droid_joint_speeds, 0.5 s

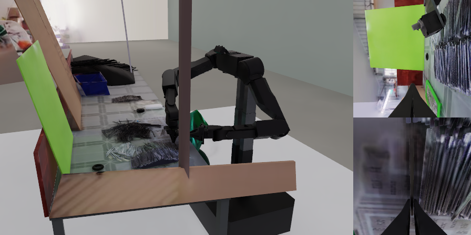R joints -70 0 109 -64 -71 19 63, 423 75 22, 0 1 -100, 100 1 0, 5. L joints -10 -37 -11 105 -56 2 4, 410 257 138, 93 -37 -4, -4 0 -100, 0. Camera 995 1683 795, -33 -88 -34, -94 35 0

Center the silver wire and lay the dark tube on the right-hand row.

[0.03, -0.01, 0.01, 0.07, 0.04, 0.04, -0.04, 1.00, 0.00, 0.00, 0.00, 0.00, 0.00, 0.00, 0.00, 1.00]
